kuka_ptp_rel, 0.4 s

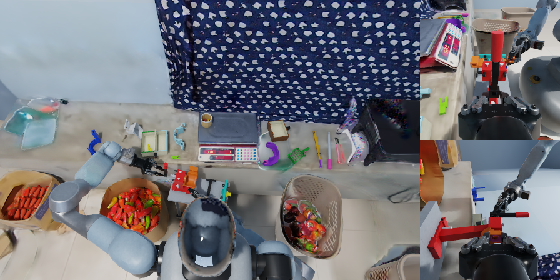R joints -61 62 -21 93 -72 6 30, 374 113 65, 60 79 14, -2 -16 99, 22. L joints -26 -27 81 -70 -55 -21 72, 451 257 96, -8 -78 -62, -99 11 -1, 24. Camera -88 -12 1334, 52 2 -85, 4 -100 0

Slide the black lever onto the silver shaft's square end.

R: GRIP(0.0)
L: PTP_REL {A1 -0.01, A2 -0.11, A3 0.06, A4 -1.70, A5 0.54, A6 1.02, A7 -1.64}
L: GRIP(0.0)
